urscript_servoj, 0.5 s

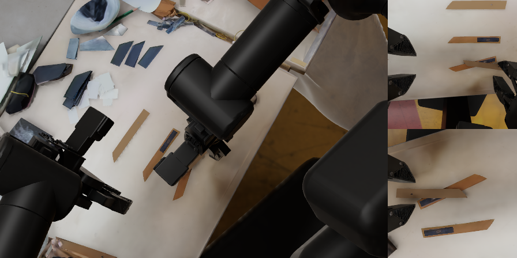R joints -85 -5 109 -100 -79 71 -2, 303 41 34, 0 0 -100, 99 14 1, 36. L joints -100 60 -117 -114 48 58 -59, 303 247 126, -39 -26 -88, -86 -24 45, 31. Camera 147 192 1205, 16 -13 -98, -62 -79 0
servoj([-1.4803, -0.0921, 1.8990, -1.7397, -1.3727, 1.2436, -0.0306]) # right
rq_move(170) # right
servoj([-1.7388, 1.0520, -2.0348, -1.9875, 0.8462, 1.0079, -1.0217]) # left
rq_move(182) # left

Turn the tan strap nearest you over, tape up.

servoj([-1.4712, -0.1129, 1.9278, -1.7455, -1.3384, 1.2160, -0.0130]) # right
rq_move(172) # right
rq_move(181) # left
